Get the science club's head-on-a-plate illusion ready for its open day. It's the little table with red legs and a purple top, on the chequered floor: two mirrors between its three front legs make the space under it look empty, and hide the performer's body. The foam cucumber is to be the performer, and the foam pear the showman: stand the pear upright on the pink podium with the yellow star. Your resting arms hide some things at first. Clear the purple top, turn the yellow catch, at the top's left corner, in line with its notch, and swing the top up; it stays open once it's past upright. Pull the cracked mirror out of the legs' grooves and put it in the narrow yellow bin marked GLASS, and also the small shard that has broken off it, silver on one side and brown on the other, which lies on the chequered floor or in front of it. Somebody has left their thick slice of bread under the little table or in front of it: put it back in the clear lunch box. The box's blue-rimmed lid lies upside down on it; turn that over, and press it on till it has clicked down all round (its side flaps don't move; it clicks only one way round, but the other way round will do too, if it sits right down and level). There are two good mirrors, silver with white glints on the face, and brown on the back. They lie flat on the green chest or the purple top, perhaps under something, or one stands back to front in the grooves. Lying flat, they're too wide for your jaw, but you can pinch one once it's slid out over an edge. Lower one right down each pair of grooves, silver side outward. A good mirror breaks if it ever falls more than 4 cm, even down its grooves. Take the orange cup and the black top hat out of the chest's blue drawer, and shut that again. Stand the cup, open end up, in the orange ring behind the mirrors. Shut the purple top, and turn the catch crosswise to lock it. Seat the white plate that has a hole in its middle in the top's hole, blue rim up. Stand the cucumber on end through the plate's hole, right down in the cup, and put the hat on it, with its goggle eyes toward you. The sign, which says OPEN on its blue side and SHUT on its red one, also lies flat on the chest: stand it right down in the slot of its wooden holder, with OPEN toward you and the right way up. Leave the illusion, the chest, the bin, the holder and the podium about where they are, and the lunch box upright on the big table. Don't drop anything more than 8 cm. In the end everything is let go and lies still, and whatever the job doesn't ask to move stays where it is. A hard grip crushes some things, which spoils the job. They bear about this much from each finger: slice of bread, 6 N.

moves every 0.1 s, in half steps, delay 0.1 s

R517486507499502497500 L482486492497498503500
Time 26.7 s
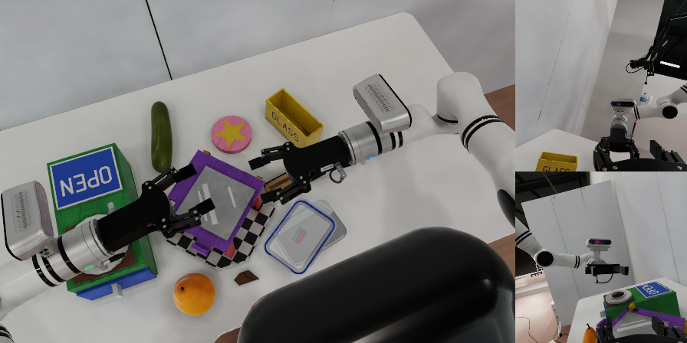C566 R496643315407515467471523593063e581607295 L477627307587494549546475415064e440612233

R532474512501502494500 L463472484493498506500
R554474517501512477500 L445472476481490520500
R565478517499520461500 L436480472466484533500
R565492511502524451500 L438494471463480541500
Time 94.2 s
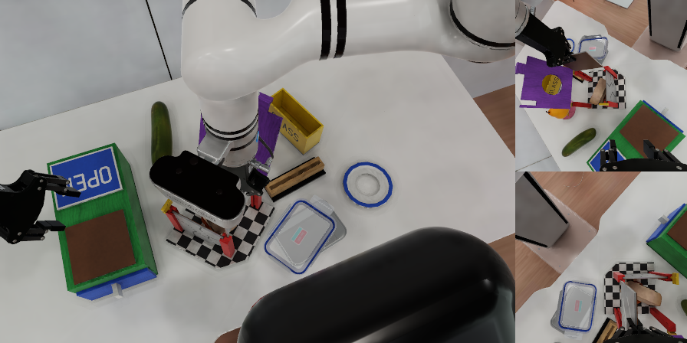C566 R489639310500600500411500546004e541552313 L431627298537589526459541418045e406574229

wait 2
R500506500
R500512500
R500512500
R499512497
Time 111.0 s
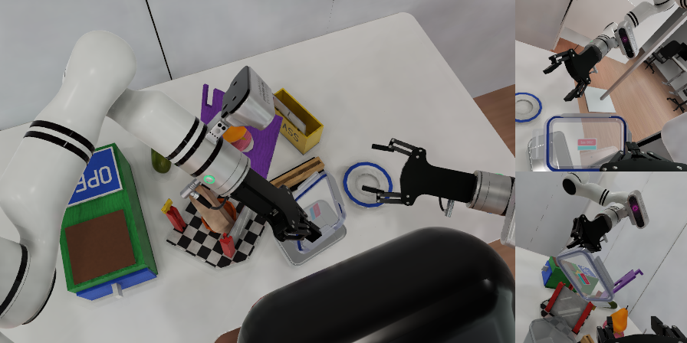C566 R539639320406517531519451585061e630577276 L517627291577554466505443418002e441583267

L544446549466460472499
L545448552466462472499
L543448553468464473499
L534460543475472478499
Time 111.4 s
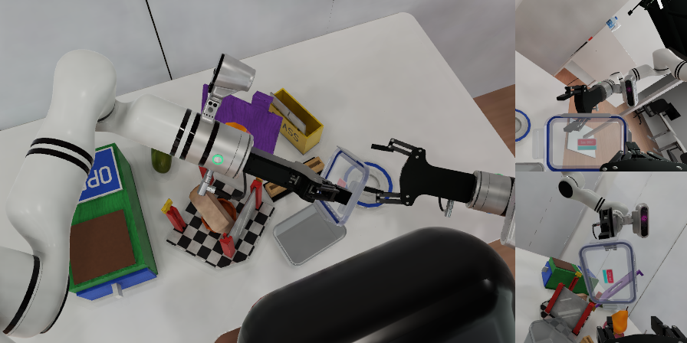C566 R539639320406517531519451585061e630577276 L526616300593531479512423438002e443588265

L524470530483478484499
L513486516491488492499
L501496507498496495499
hold
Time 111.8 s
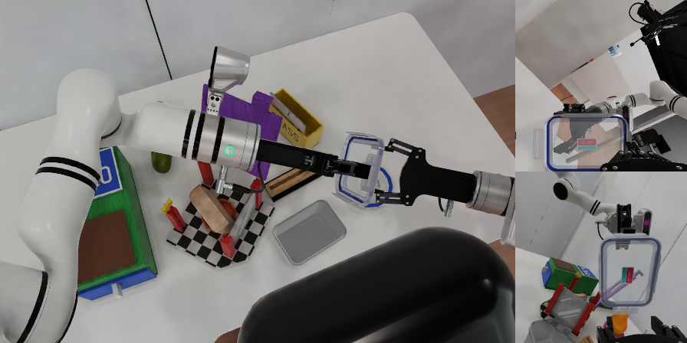C566 R539639320406517531519451585061e630577276 L530611305597520488511415448002e443592263

hold
hold
hold
R484508506
R467514512501502503500
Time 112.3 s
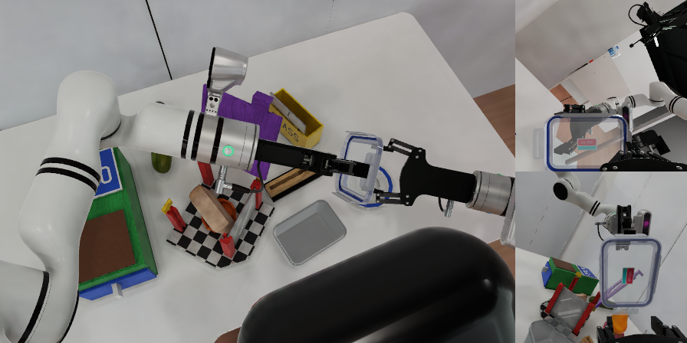C566 R539639320406517531519451585061e629578276 L530611306597519489511415448002e443592263

R454512517
R452508516
R461504516
R469502511
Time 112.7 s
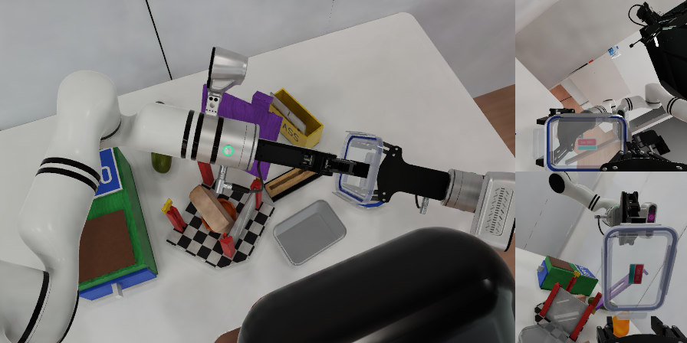C566 R531642323407516532520451585061e627583278 L530611306597519489511415448002e443592263

R484500506502500501460
R492498503502500501460
R497498501500500500460
R499500502500500500460
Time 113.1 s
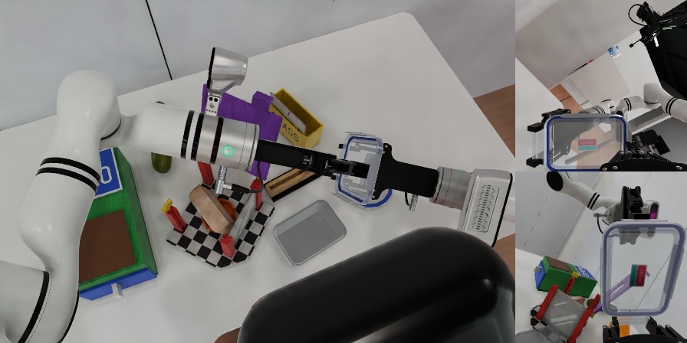C566 R528642324407515532521450584045e626584279 L530611306597519488510415448002e444592263

R499500502500500500460
R500500500500500500460
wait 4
L502500501500500500518
L500500500500500500518
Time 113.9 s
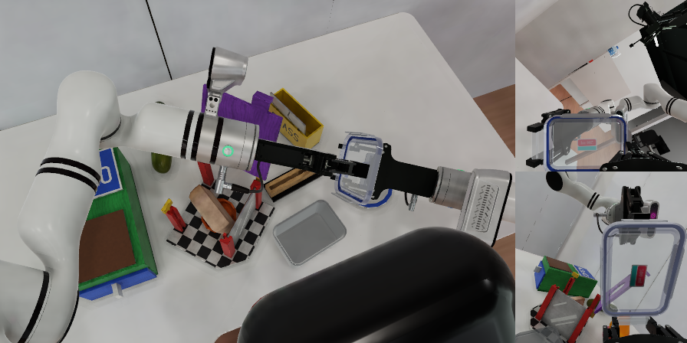C566 R528642324407515532521451584045e626584279 L530611306597519489510415448003e443592263

L500500500499500502515
hold
L478498501
L455494503
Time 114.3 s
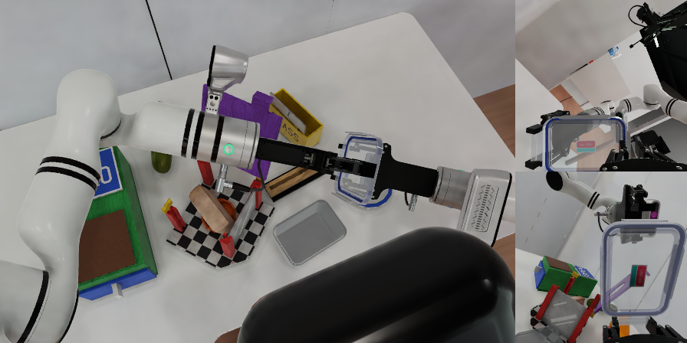C566 R528642324407516532521451584045e626584279 L530610306597519489511415448019e443591263

L443490506
L443490506
R517504505501500487490 L450504505498494506506
R536510513502500475490 L457516503493488510506
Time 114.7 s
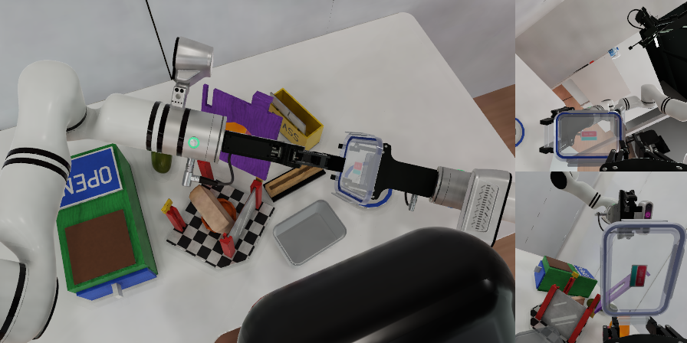C566 R528642324407517532520450584045e626583279 L520609307597520489512415448019e439589263

R570518526503502458490 L452544501487474520520
R590524530502504444490 L445564502481464529517
R601526533503506436490 L436574503479458534522
R603528533503504436490 L435576505479458534513
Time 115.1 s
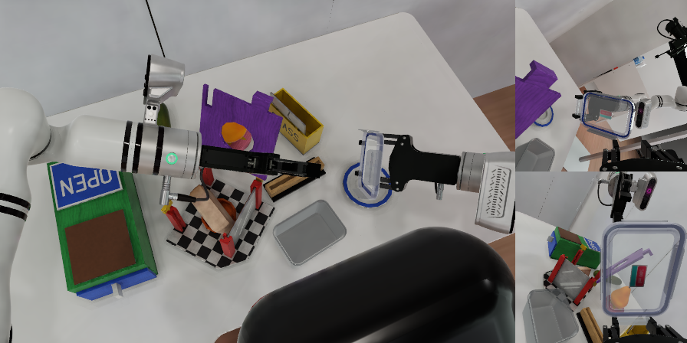C566 R540646328416544533505445584045e631567280 L511617308594534505534414462041e429592252

R604528532503504436490 L433574504481458535508
R601524534503504436490 L434576502480458537500
R599520534503504436490 L436574503482458538500
R600520536505502437490 L436574503481458535500
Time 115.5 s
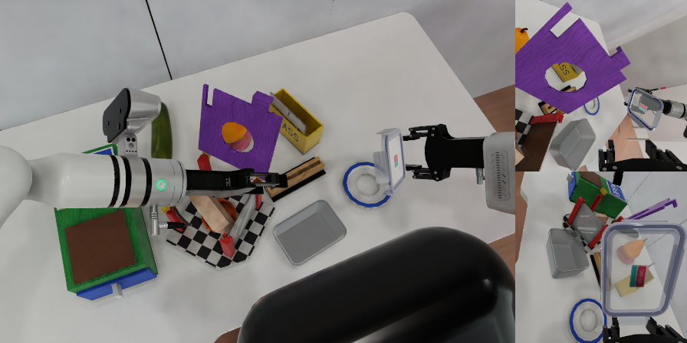C566 R561652334445575536483447583045e630548284 L499631308578558524562422491051e419592241

R595518537505502439490 L434570502481460535500
R589514536506502441490 L434570502480460537500
R565506532504500454490e480502531 L437568504482462538500
R548508525503502467490e490516524 L439566504482462538500
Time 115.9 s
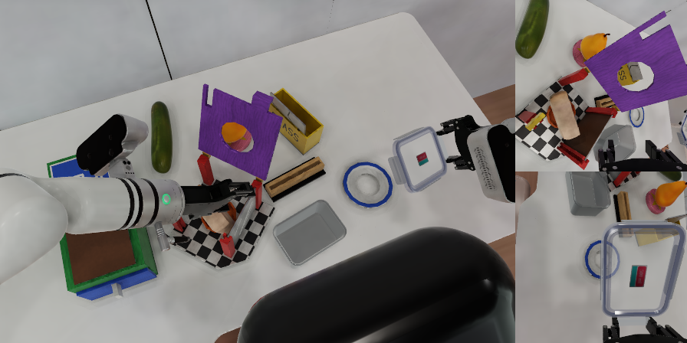C566 R580656340481590539463457582045e624540291 L487646309552579533576440525051e416588239

R521508507500504485490 L441566501481464535500
L445562500481466533500
L458550502486472527500
L471536501489480521500
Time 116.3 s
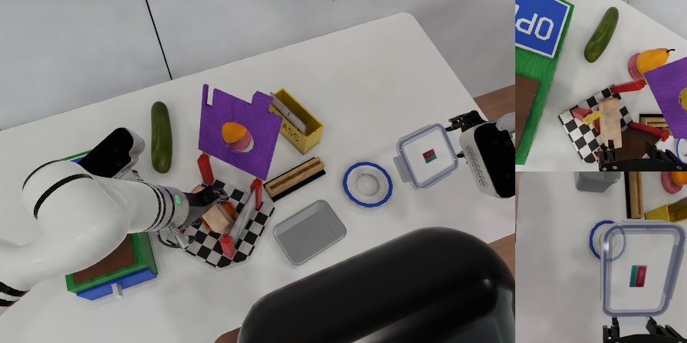C566 R585657342492591540460460582045e623542294 L475659309523592531577464553051e420587246

L485520500493490510500
L494506499
L496502498
L496502498
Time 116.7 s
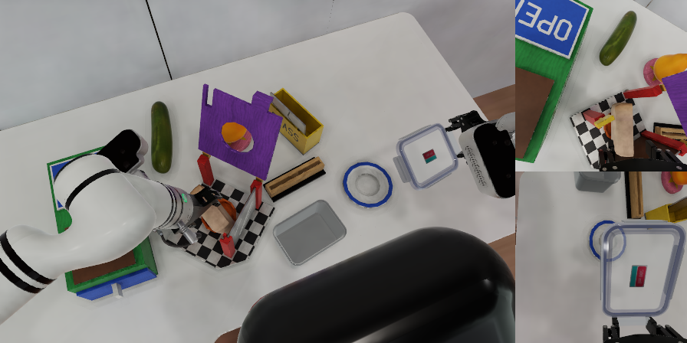C566 R585657342492591540459460582045e623542294 L473662309515595528575470559051e423588250

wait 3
L500520504
L504538511499502502500
L509544510
L509536510
L506530507
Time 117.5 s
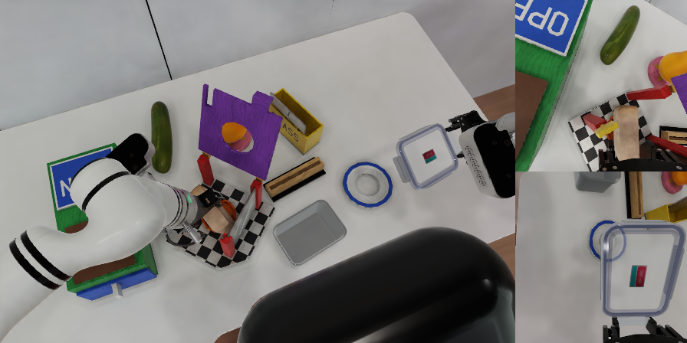C566 R585657342492591540459460582045e623542294 L473669311514595528576471558051e425591250

L505520504
L505518504
L502516505
L503514503
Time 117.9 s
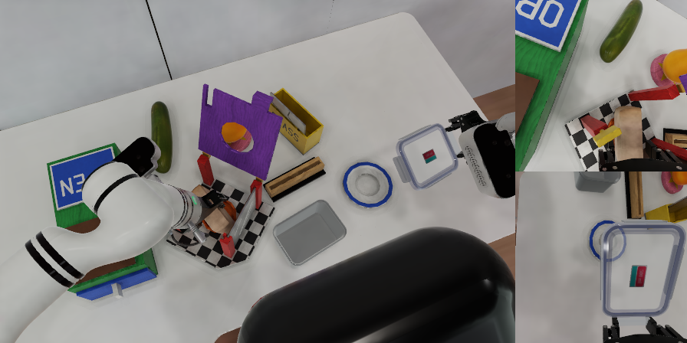C566 R585657342492591540459460582045e623542294 L474673312514595528576471558051e427593250

L503514503
L503514503
L501512503
L501510503
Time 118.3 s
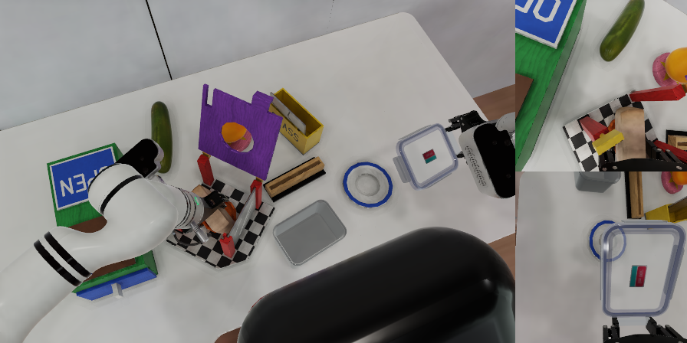C566 R585657342492591540459460582045e623542294 L474676313514595528576471558051e428594251

L500506500499500502495
L500502500499500502495
L500500500500500500495
L500500500500500500495
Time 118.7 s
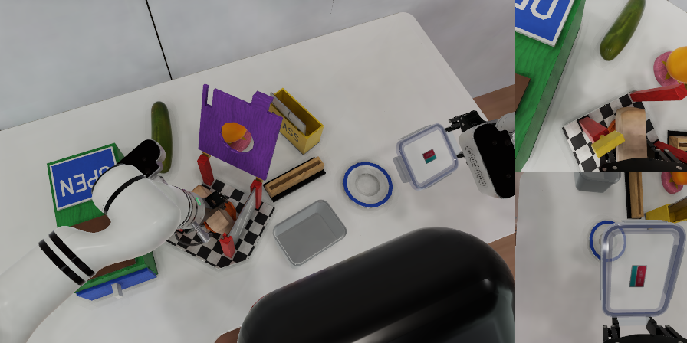C566 R585657342492591540459460582045e623542294 L475676313514595528576472558047e429594251

L498502499500500500495
L500500500500500500495
L500500500500500500495
L499500502500500500495
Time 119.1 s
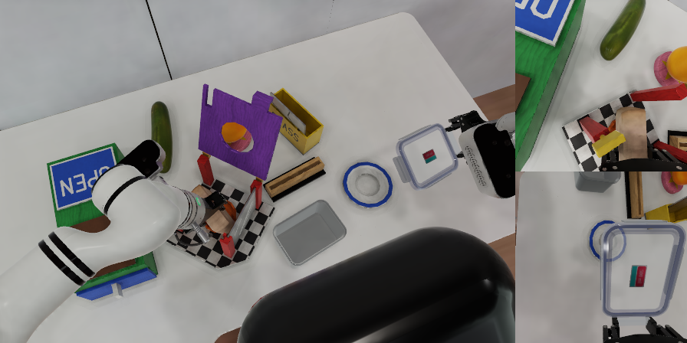C566 R585657342492591540459460582045e623542294 L475677313514595528576472558041e429594251

L499500502500500500495
L500500500500500500495
L500500500500500500495
L500500500500500500495
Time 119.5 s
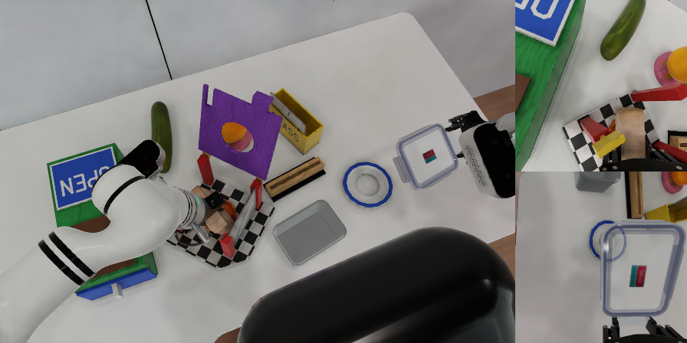C566 R585657342492591540459460582045e623542294 L474677313514595528576472558035e429594251

L500500500500500500495
L500500500500500500495
L500500500500500500495
L500500500500500500495
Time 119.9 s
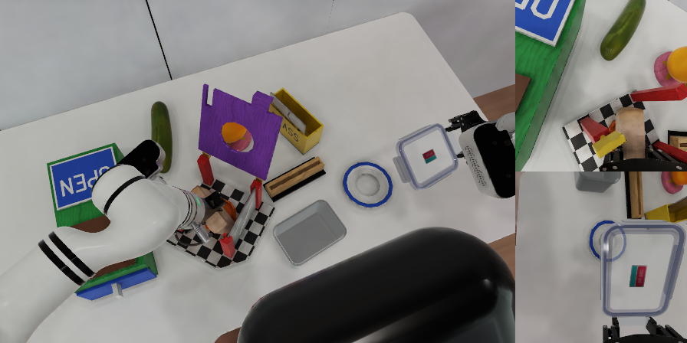C566 R585657342492591540459460582045e623542294 L474677313514595528576472558030e429594251

L500500500500500500495
hold
hold
L500500500500500500509
hold
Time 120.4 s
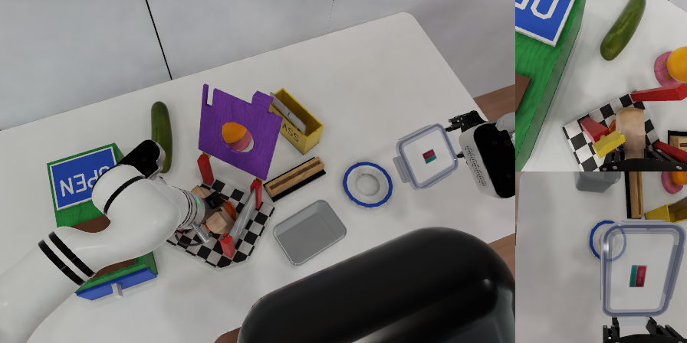C566 R585657342492591540459460582045e623542294 L474677313514595528576472558028e429594251

hold
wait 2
L497484501
L495468502
L493446506
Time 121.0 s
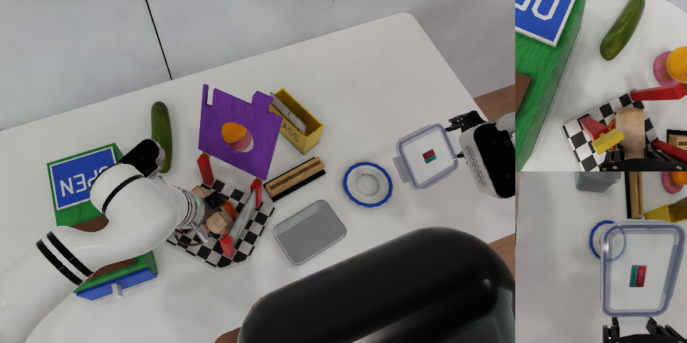C566 R585657342492591540459460582045e623542294 L474675313514595528576472558028e428593251

L494432504
L496418505
L495412502
L502408494501508503500
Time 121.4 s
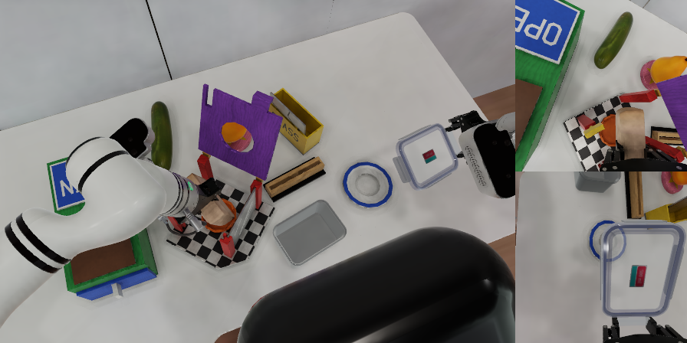C566 R585657342492591540459460582045e623542294 L474661313515595528576471558028e426587254

L508408486502516505500
L522432468502536510500e499472517
L533456453502552512500e503482512
L542470442500558511500
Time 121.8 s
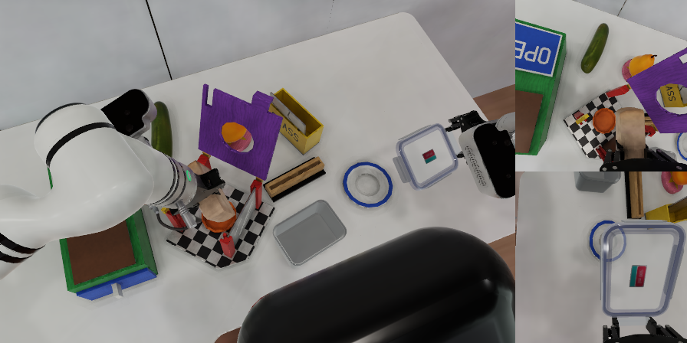C566 R585657342492591540459460582045e623542294 L477645308515595526587474543028e424580257

L543470445502558510500
L544478458503558512500
L548488469503558512500
L556494481502558512500
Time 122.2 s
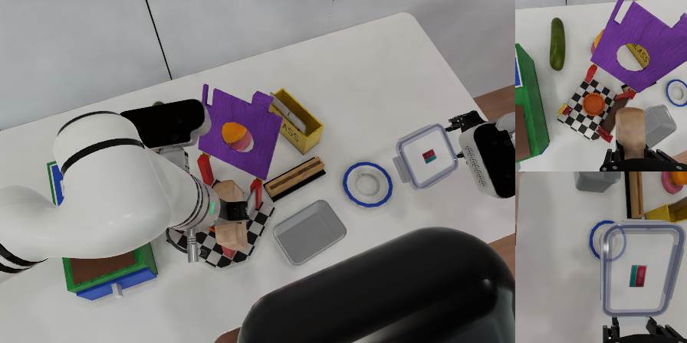C566 R585657342492591540459460582045e623542294 L486640298517596520598482502028e427576261

L559498484502558512500
L561504489502558510500e556498537
L564510493502558510500e561502535
L569536508502556512500
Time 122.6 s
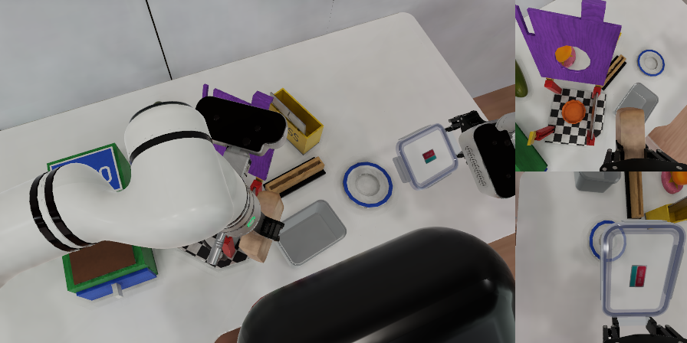C566 R585657342492591540459460582045e623542294 L498641295517597514591490461028e436574268

L573558523502558512500
L577568529502556510500
L577568529502554510500
L563554521501544507500
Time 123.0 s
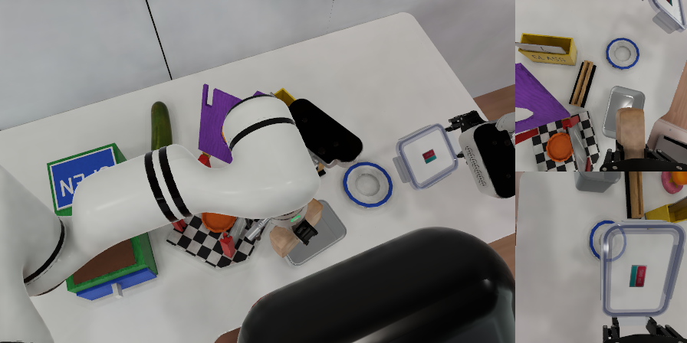C566 R585657342492591540459460582045e623542294 L511652300514599509568497427028e451576274

L548540514501532507500
L525520507500516504500
L513506499
hold
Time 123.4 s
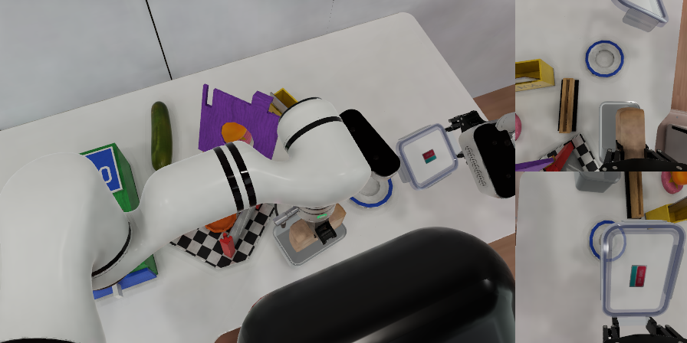C566 R585657342492591540459460582045e623542294 L519659303511599507553500415028e462577275

hold
hold
L500520500
L500542500
L499552497
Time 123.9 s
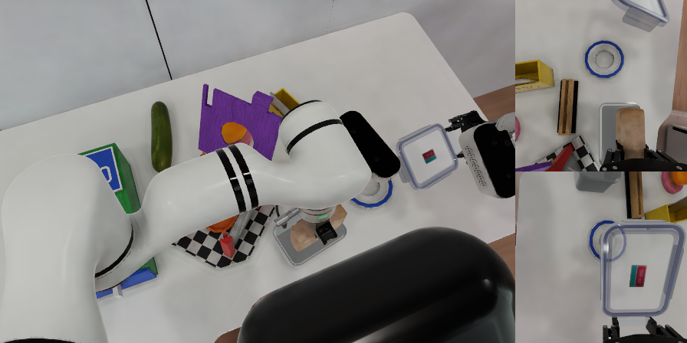C566 R585657342492591540459460582045e623542294 L519662303511599508553500415028e462577275

L501550498
L501546498e510506498
L499544497e511502500
L500538500
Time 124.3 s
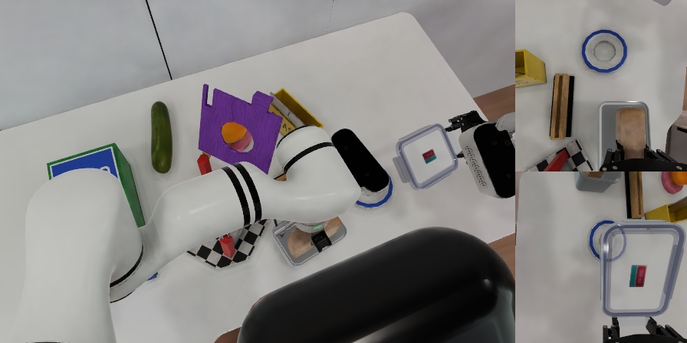C566 R585657342492591540459460582045e623542294 L519672303511599507553500415028e464581274

L500538500
L501524498497500501514
L501508498499500502511
L503500499500500500507
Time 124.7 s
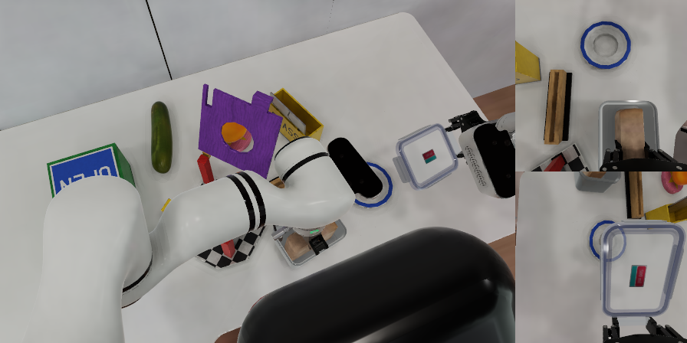C566 R585657342492591540459460582045e623542294 L519677303511599507553500415035e465583273

Le499488506
Le499488506
hold
hold
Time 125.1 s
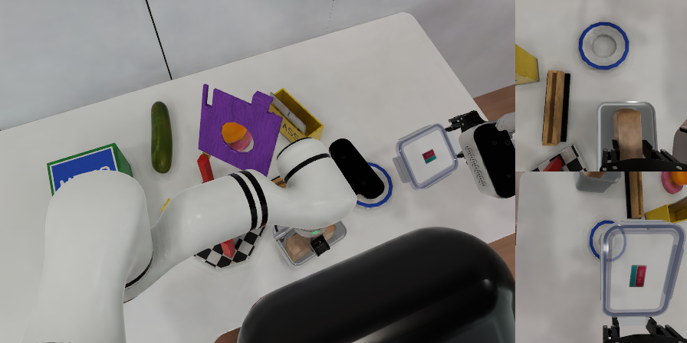C566 R585657342492591540459460582045e623542294 L520677302511599507552500415039e465581274

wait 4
L497484503
L495468507
L488446508500498500500
L482434507500496500500
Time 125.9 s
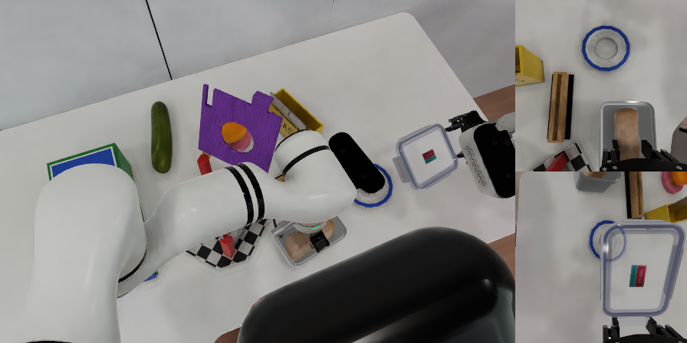C566 R585657342492591540459460582045e623542294 L519673303511599507553500415039e463579274

L447438491500482500506
L417450471499468502506
R481502489497500492490 L397458462500462504509e400474485
R460504481491498485490 L397460462501462503506
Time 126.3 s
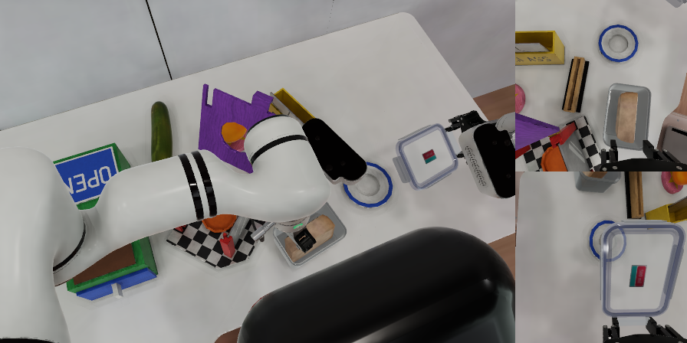C566 R585657342493592540459461583045e621543296 L508661299510599508566499425045e451573274

R421506466486496477490 L396462464500462500506
R404508459485496470490e400580601 L393464465499460502500
R382510451481492468490e357590604 L387474473499456502500
R384512446480494465490 L384486481499454502500
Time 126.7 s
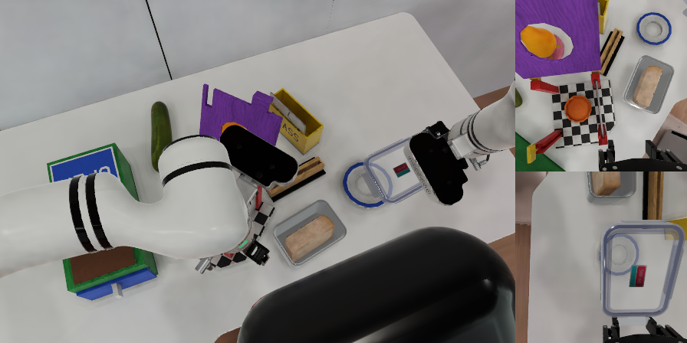C566 R572658335511594531453478586045e606553310 L488654292507599510585499447051e433569268

R380510444480492465490 L378496489499452502500e419508430
R383510443478490465490 L382500491499452502500e428510425
R390510442478492465490 L381502494497450501500
R392510443480494465490 L382502502497452501500
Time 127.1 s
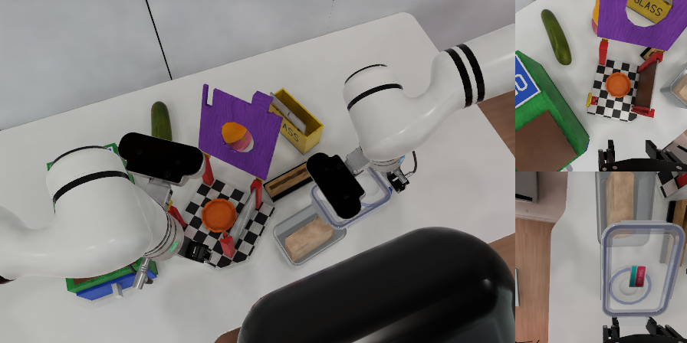C566 R551660326535592518449503586045e570565320 L465652290503599511597499478051e418569255

R414508452485494474490 L385502518499450502500
R433506458489496480490 L390502529500452500500
R468502478494498489490 L394500533500454500500
R486502487 L397500532499454502500e491506481
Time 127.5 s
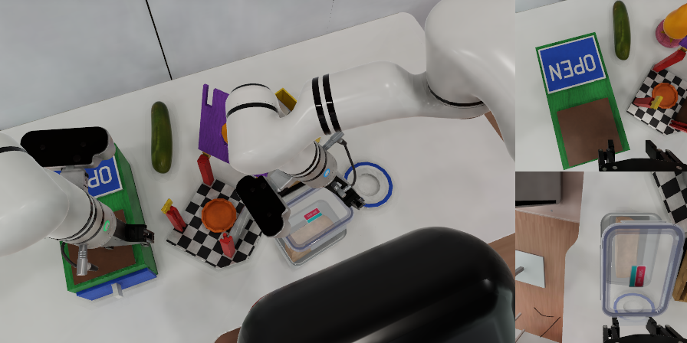C566 R536662318550586511448520583045e543571313 L443653294499599511599500512051e411567245

L421500527500464500500e498510490
L441502516498474499500
L473502506498488499500
L493500501
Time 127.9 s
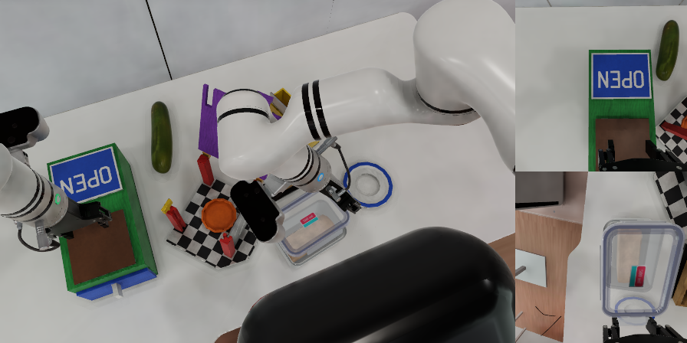C566 R535662317551586510448521583045e541571311 L428653299496599510594500535051e409567243

hold
hold
R499510502497500501490
R496520505493498501490
R497530501
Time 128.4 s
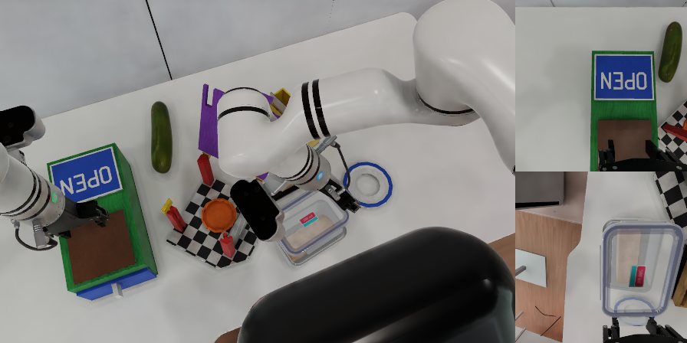C566 R534663318550586509448522582045e541572311 L427653299496599510594500535051e409567243

R501534498
R507526494
R513518495
R518510494
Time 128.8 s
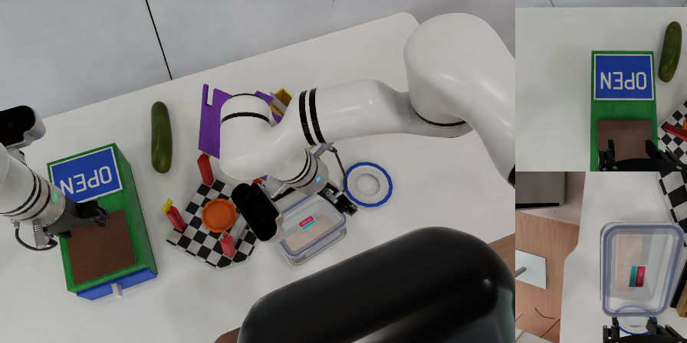C566 R535668317550586508447523582045e541575310 L427652299496599510594500535051e409567243

R521504496
R515504500505502504490
R508510501509502510490
R504516500511502516490
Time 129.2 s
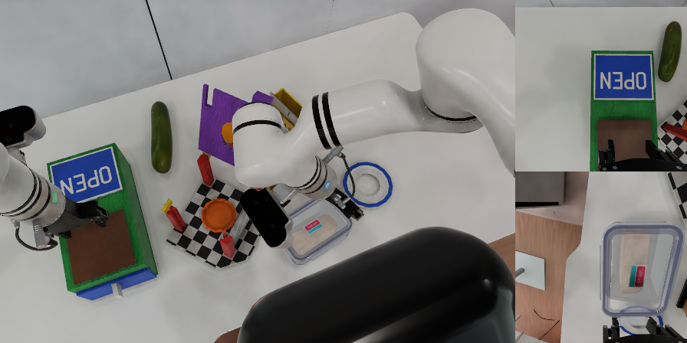C566 R537669316548587510447520582045e545575312 L427652299496599510594500535051e409567243

R505518498512502518490
R504516500511500516490
R504512502508500512490e533518505
R504510502507500509490e529520504
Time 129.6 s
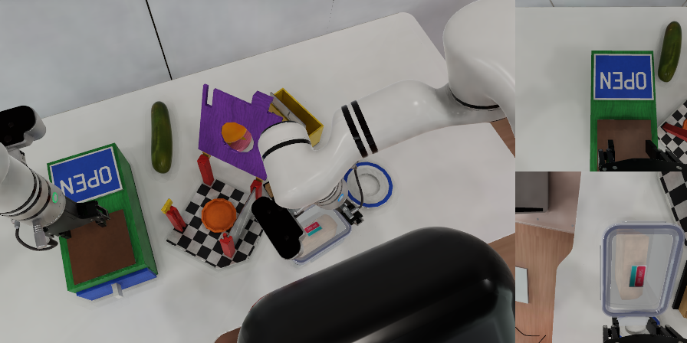C566 R537672316538591516446508584045e551575315 L427652299496599510594500535051e409567243

R504512500507502509490
R503508499504502506490
R502504501
hold
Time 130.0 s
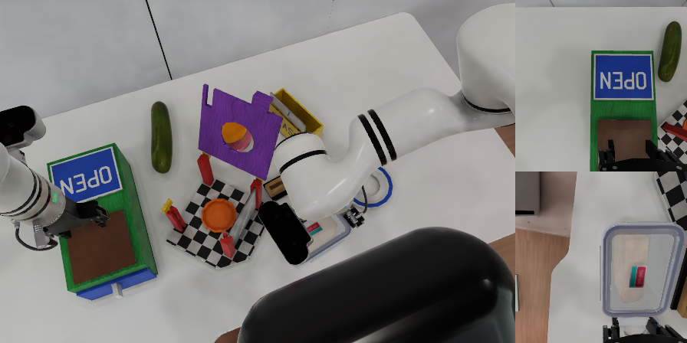C566 R538674316534592520446502584045e555578316 L427652299496599510594500535051e409567243

hold
R502500501500500500514
R502500501500500500513
R502500501500500500511
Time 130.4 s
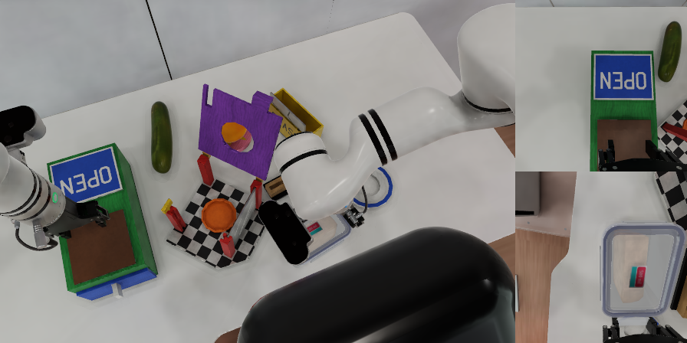C566 R538674316534592519446502584050e555578316 L427652299496599510594500535051e409567243

hold
R500480500
R498460499
R468462482490500518477
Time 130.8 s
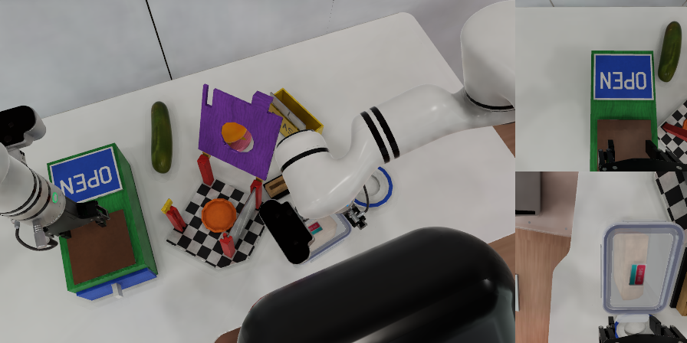C566 R538671316534592519446502584056e557577316 L427652299496599510594500535051e409567243

R441474464481502535477e553494514
R432490456476504542484e568508509
R435500455476504542500
R455516468483502530500
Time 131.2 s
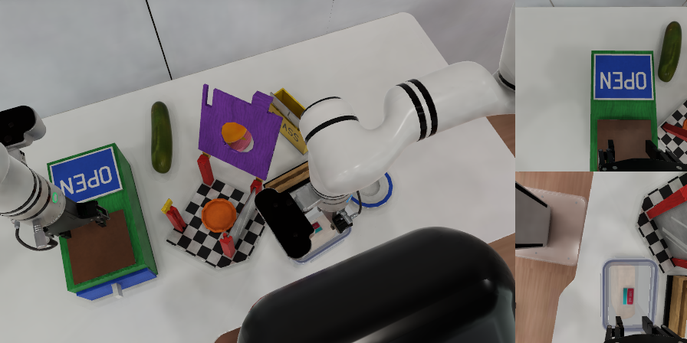C566 R526667308510599506446500584034e565576318 L427652299496599510594500535051e409567243

R477530483491502516500
R492524492496502505500
R496510494
hold
